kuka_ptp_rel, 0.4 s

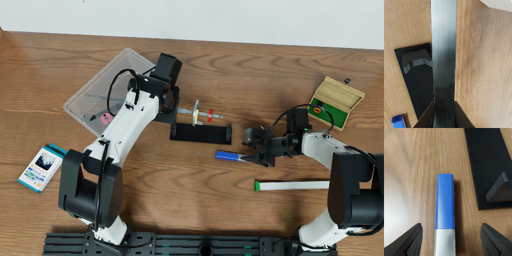R joints 2 102 47 -26 -49 -77, 290 -114 63, 9 76 -64, 99 -12 0, 48. L joints -19 100 81 -52 0 -99, 379 125 164, 33 -10 -94, 93 -13 34, 14. Camera -23 57 933, 41 0 -91, 4 -100 2

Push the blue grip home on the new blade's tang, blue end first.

R: PTP_REL {A1 1.01, A2 1.52, A3 -0.20, A4 3.65, A5 0.15, A6 1.09}
R: GRIP(47.9)
L: GRIP(0.0)
